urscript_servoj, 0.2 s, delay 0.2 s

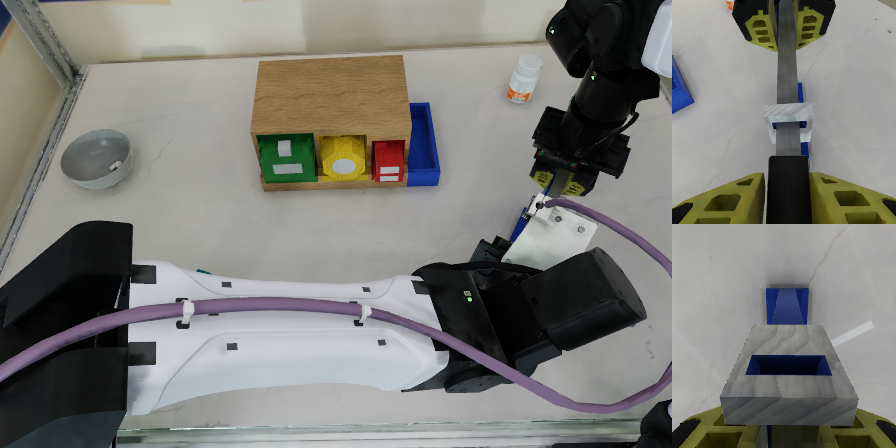R joints 10 102 85 -71 1 41, 330 -252 120, 2 -1 -100, -52 -86 -1, 15. L joints -78 112 82 -14 -38 -26, 207 -176 149, 72 -42 -55, -54 -84 -6, 21. Camera -41 14 619, 54 4 -84, -1 -100 -5
servoj([0.1715, 1.7845, 1.4847, -1.2468, 0.0185, 0.7241]) # right
rq_move(214) # right
servoj([-1.3620, 1.9600, 1.4383, -0.2429, -0.6605, -0.4570]) # left
rq_move(198) # left

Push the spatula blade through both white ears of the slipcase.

servoj([0.1941, 1.7792, 1.4780, -1.2610, 0.0079, 0.7295]) # right
rq_move(255) # right
servoj([-1.3379, 1.9915, 1.4800, -0.2390, -0.6431, -0.4426]) # left
rq_move(255) # left
